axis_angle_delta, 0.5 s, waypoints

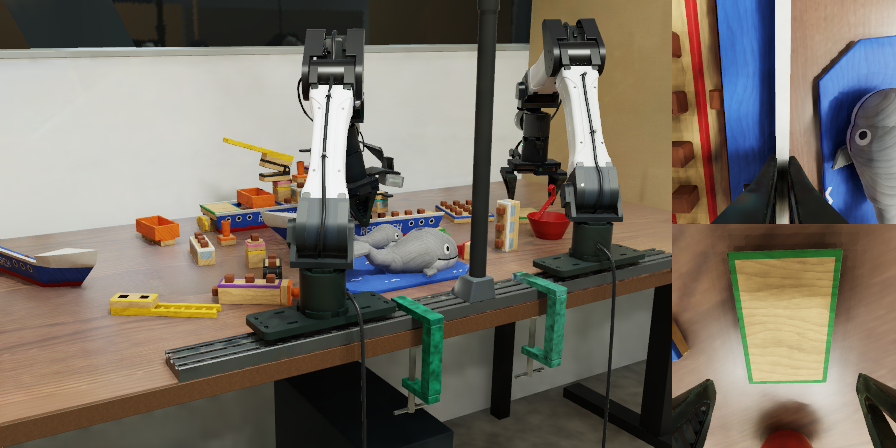R 361 -460 50, 0 0 -100, -44 -90 0, 87. L 384 -37 49, -3 -25 -97, -99 10 0, 7. Camera -784 651 379, 86 -46 -24, -47 -88 0

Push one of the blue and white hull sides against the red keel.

right position: 0.0 0.0 0.0; rotation: -0.16 -0.38 0.91 0.4; gripper: 8.7
left position: 0.4 -0.1 -0.2; rotation: -0.74 0.57 -0.36 1.0; gripper: 0.0
